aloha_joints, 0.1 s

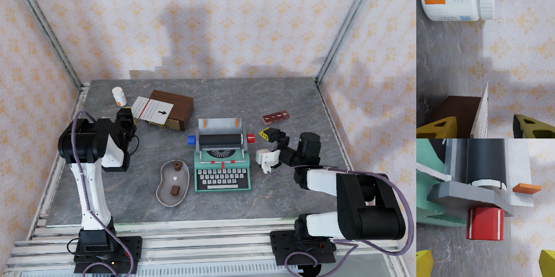R joints -3 76 17 33 -42 -91, 316 -206 115, 69 64 -34, 44 0 90, 74. L joints 2 127 42 82 2 -90, 499 293 82, 100 -5 -8, 8 0 100, 35. Camera -161 14 866, 56 -3 -83, -4 -100 1
[0.043, 2.224, 0.732, 1.426, 0.041, -1.571, 0.38, -0.048, 1.328, 0.293, 0.569, -0.726, -1.596, 0.79]

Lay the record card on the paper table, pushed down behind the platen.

[0.043, 2.220, 0.732, 1.394, 0.067, -1.569, 0.38, -0.048, 1.328, 0.293, 0.569, -0.726, -1.596, 0.80]
